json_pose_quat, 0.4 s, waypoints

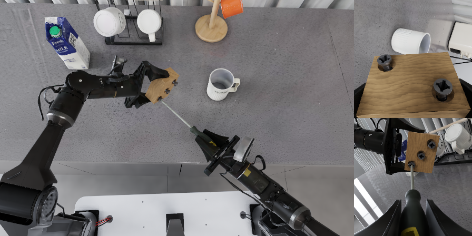R 224 -89 156, 70 72 -4, 63 -64 -44, 27. L 375 44 182, 25 -82 -51, 34 -42 84, 88. Camera 66 1 789, 33 -2 -94, -3 -100 1
{"right": {"position": [0.224, -0.089, 0.156], "rotation": [0.406, -0.709, -0.124, -0.562], "gripper": 0.027}, "left": {"position": [0.375, 0.044, 0.182], "rotation": [0.492, 0.843, 0.214, 0.025], "gripper": 0.088}}

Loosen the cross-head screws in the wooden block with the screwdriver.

{"right": {"position": [0.225, -0.088, 0.161], "rotation": [0.085, -0.561, -0.434, -0.700], "gripper": 0.000}, "left": {"position": [0.364, 0.034, 0.184], "rotation": [0.495, 0.845, 0.202, 0.004], "gripper": 0.047}}
